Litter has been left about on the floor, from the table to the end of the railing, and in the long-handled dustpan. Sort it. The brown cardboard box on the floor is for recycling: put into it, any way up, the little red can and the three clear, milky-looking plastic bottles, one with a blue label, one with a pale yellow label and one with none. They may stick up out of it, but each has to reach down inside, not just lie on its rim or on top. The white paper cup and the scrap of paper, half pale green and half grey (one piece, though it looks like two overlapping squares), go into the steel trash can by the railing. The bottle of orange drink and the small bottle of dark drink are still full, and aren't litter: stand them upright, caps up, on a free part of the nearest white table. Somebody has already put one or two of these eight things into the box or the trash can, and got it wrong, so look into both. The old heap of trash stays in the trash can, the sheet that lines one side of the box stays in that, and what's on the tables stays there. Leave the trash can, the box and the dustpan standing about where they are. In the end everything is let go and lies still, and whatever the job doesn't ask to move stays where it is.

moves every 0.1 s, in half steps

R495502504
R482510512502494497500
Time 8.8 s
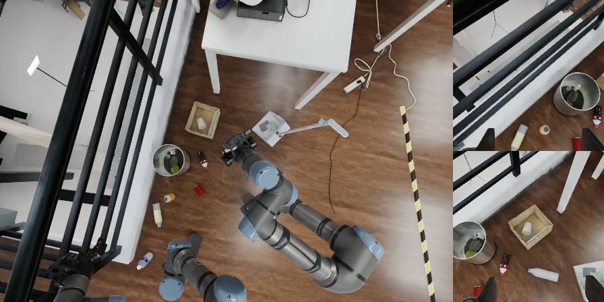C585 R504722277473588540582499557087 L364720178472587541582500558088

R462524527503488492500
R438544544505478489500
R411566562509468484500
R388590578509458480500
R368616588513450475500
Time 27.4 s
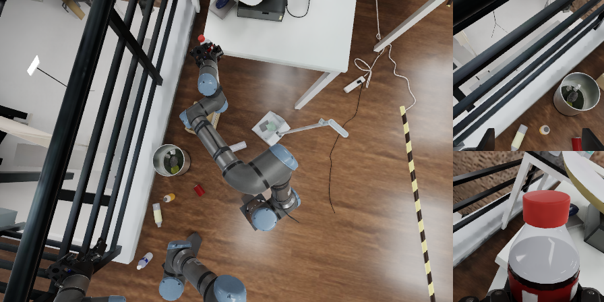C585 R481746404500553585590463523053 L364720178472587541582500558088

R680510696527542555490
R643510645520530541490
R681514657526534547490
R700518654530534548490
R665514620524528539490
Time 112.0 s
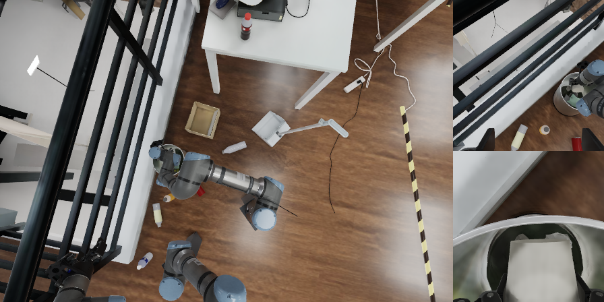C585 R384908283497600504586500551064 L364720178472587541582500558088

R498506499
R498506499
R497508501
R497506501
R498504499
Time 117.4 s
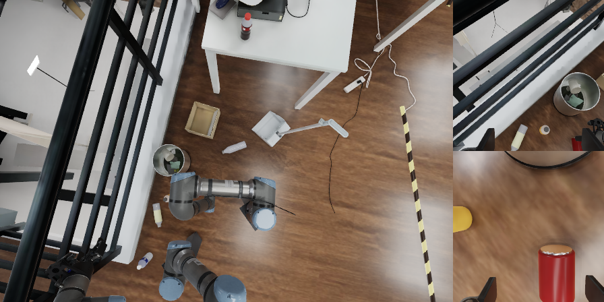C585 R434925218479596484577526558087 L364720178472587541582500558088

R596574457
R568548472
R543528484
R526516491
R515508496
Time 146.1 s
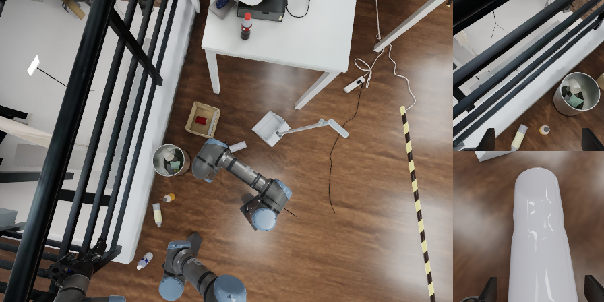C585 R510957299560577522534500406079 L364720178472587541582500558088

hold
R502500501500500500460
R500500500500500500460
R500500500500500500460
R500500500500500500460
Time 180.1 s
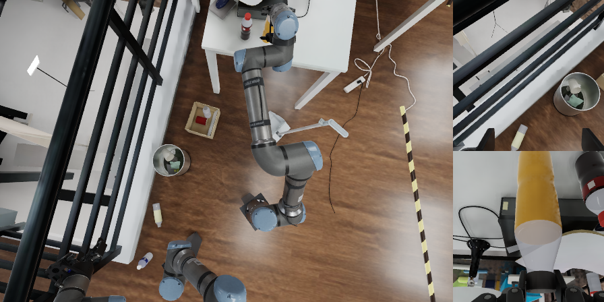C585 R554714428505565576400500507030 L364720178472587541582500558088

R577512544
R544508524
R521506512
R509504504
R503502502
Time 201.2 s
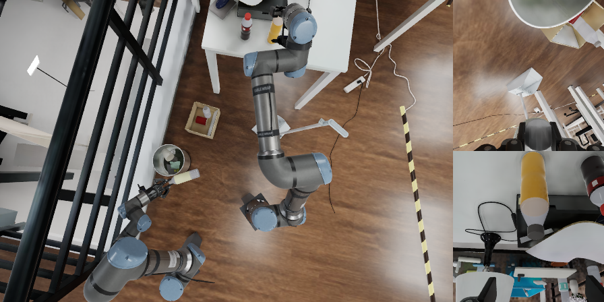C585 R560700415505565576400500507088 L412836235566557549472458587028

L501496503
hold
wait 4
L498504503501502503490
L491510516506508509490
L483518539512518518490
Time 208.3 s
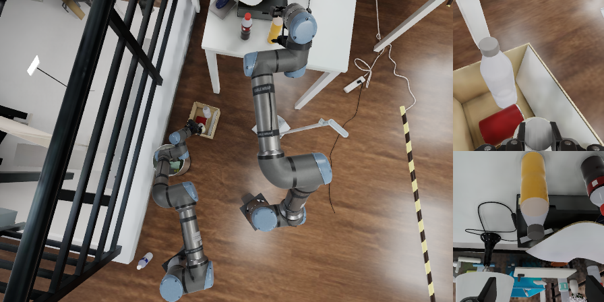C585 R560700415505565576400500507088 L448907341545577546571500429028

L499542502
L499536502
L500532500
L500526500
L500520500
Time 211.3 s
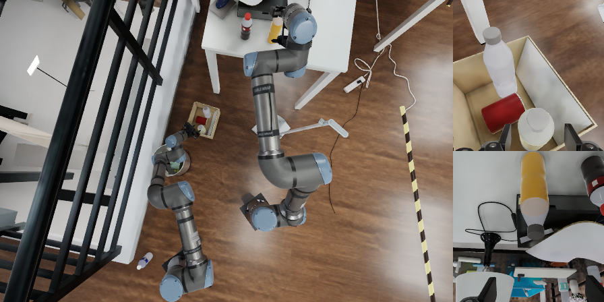C585 R560700415505565576400500507088 L443904335545577545571500429058

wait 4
L498500499
L490496490498498499500
L478488480496496499500
L461478465493496500500
L447464451490494500500
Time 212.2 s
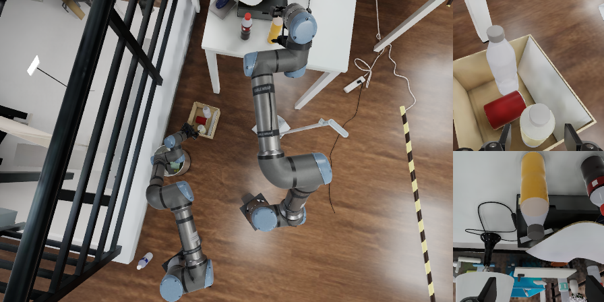C585 R560700415505565576400500507088 L440903333545577545571499430058

L433452432488492504500
L423442410485490504500
L417432389483490503500
L414422365481488504500
L415414341479488502500
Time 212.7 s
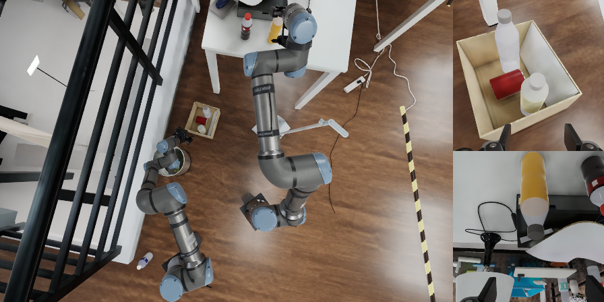C585 R560700415505565576400500507088 L428894320541581541575495434058

L421408319479488502500
L429402297477488501500
L443400278477488501500
L457398261477486501500
L473422311483490500500
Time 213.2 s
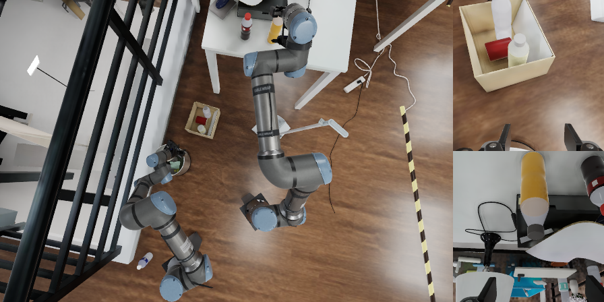C585 R560700415505565576400500507088 L418879290538586534579489440058

L486424303483490500500
L499424295481490499500
L510420275480490498500
L523418260480490498500
L534422258480490498500
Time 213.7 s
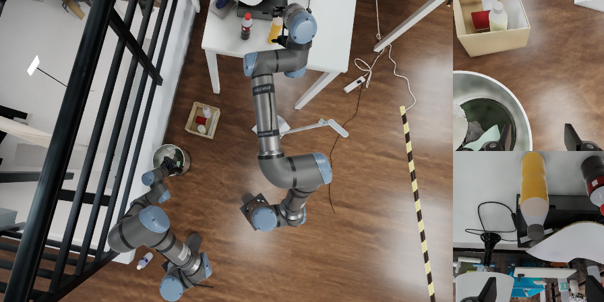C585 R560700415505565576400500507088 L417868259537589527582483446058

L544428265481492496500
L551436280482492497500
L554444304485494497500
L551454331487494498500
L546464364490496498500
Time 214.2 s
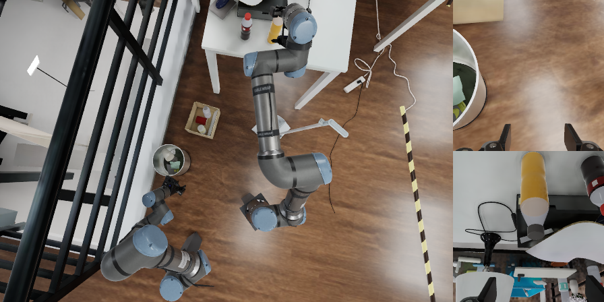C585 R560700415505565576400500507088 L424858227537591521584477451058

L535474400492496497500
L525484437494498498500
L515492461
L509496480
L505498489
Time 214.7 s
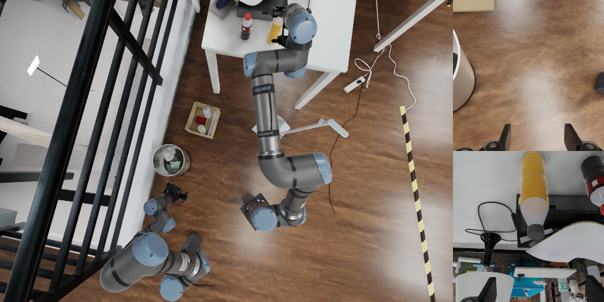C585 R560700415505565576400500507088 L428856218537591519584475452058

L503500492
L503500495
L502500497
hold
hold
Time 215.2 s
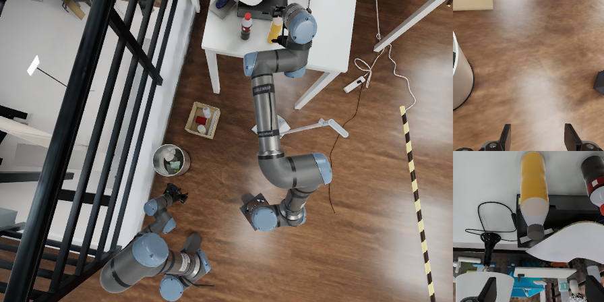C585 R560700415505565576400500507088 L428855217537591518584475452058

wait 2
L486504500501498503500
L449518493498494506500
L389536481494488515500
L319560459488480524500
L248582428481472531500
L287570432483476527500
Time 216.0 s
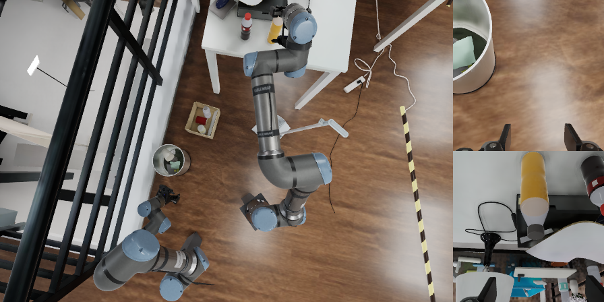C585 R560700415505565576400500507088 L409861213528594517589481460058

L247582395477472530500
L312560413482478522500
L270574365473472528500
L326556389479478520500
L282572329470470526500
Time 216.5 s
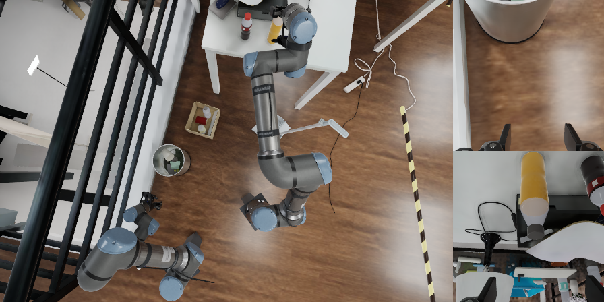C585 R560700415505565576400500507088 L376872198513599509596490474058

L334556360476478517500
L300570293465470522500
L349554335473476515500
L328564264461468517500
L374550313470476511500
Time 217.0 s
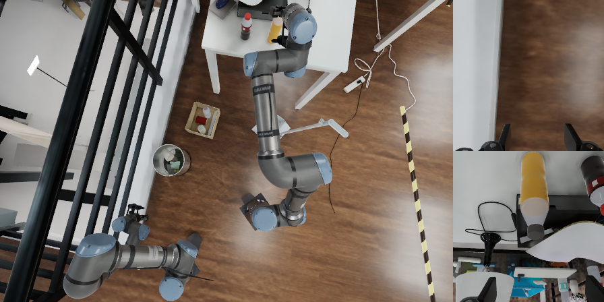C585 R560700415505565576400500507088 L350881171503600494599497488058

L365558246460468511500
L404544302470476508500
L406550240461470507500
L435538299471476504500
L444542247462470503500
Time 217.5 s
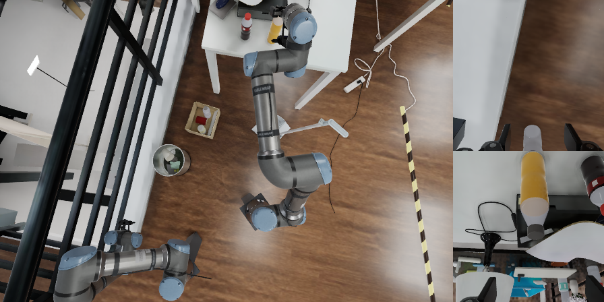C585 R560700415505565576400500507088 L334888137500597477600500503058

L464542215458466498500
L478534265465472498500
L497532255463470494500
L516528270466472493500
L527524290470474491500
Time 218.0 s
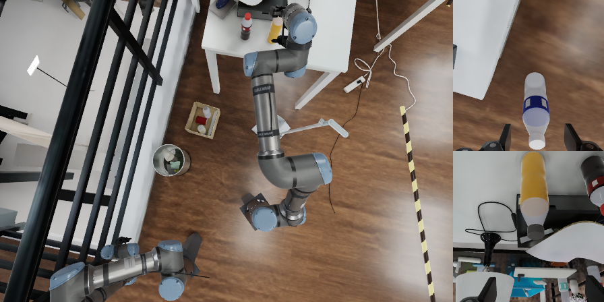C585 R560700415505565576400500507088 L330893100507591459598501518058

L530518331476478493500
L524514385483486493500
L517508434491492496500
L510506465494496498500
L504504483
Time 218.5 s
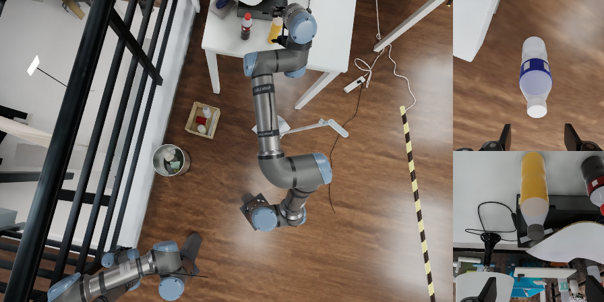C585 R560700415505565576400500507088 L333894083513587452597500525058

L503504492
L501502496
hold
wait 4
L501510498
L505518493
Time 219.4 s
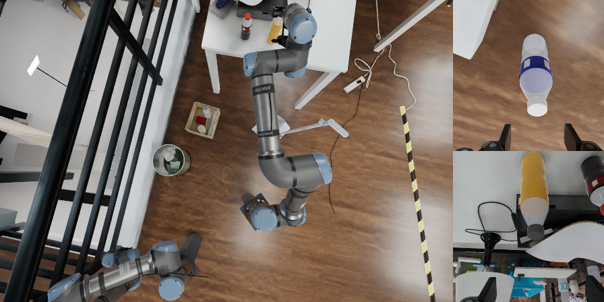C585 R560700415505565576400500507088 L334895082513586451597500526058

L507526490
L507532486
L509534484
L507536483
L505528486
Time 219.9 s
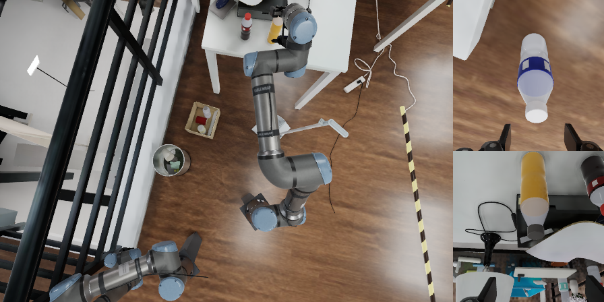C585 R560700415505565576400500507088 L335900080513586451597500526058

L505528486
L504526488
L504524488
L504522488
L504522488
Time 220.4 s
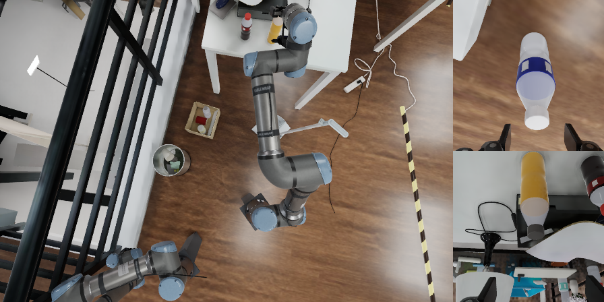C585 R560700415505565576400500507088 L335903078513586451597500526058

L502522490
L503518492
L503518492
L503516492
L503516492
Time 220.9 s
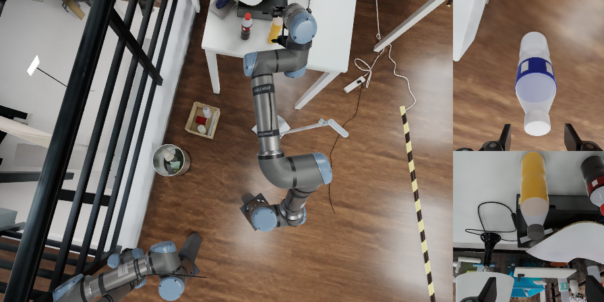C585 R560700415505565576400500507088 L336906077513586451597500526058

L503514492
L502514494
L502510494
L501510496
L501508496
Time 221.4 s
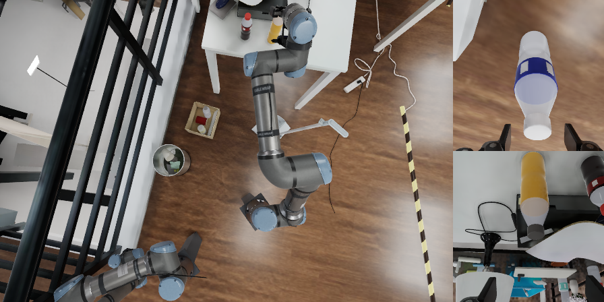C585 R560700415505565576400500507088 L336908076513586451597500526058

L501508496
L501508496
L501508496
L501508496
L501508496
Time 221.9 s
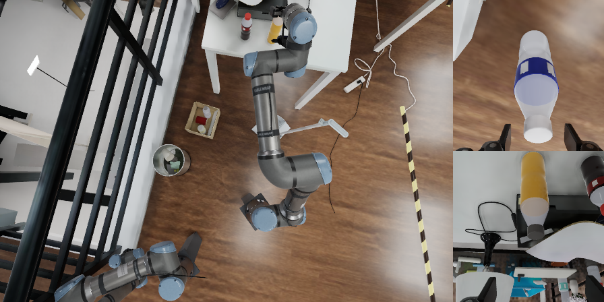C585 R560700415505565576400500507088 L336909075513586451597500526058

L502508497
L502508497
L502506497
L499506497
L499506497
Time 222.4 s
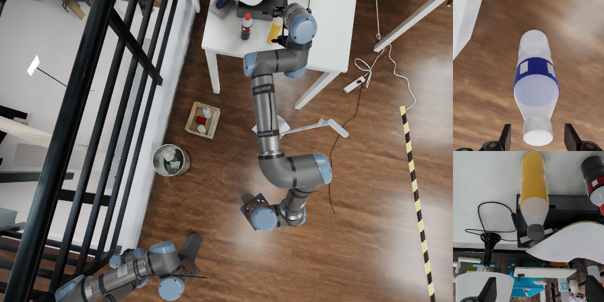C585 R560700415505565576400500507088 L336910074513586451597500526058

L499506497
L499506497
L501506498500500500460
L501504498500500500460
L501502498500500500460
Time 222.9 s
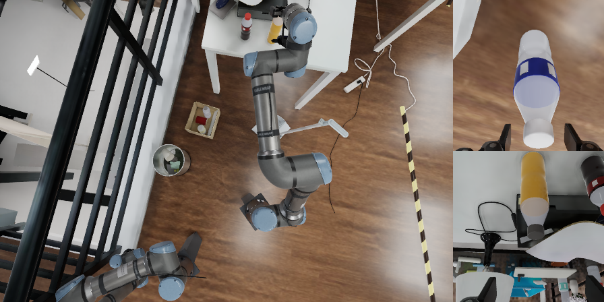C585 R560700415505565576400500507088 L336911074513586451597500526052

hold
L500500500500500500460
L500500500500500500470
L500500500500500500471
L500500500500500500471
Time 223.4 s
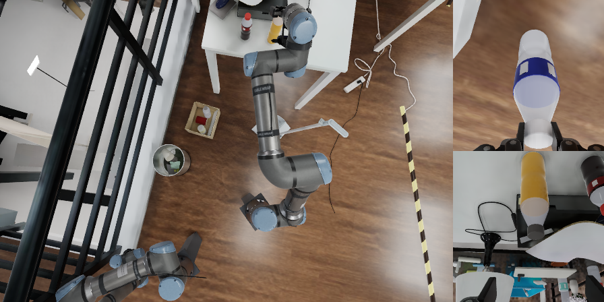C585 R560700415505565576400500507088 L336911074513586451597500526029

L500500500500500500471
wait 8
L502468501
L501436503
L507398525505506496490
L512370545507512493490
L524362578512524489490
L533362603516532484490
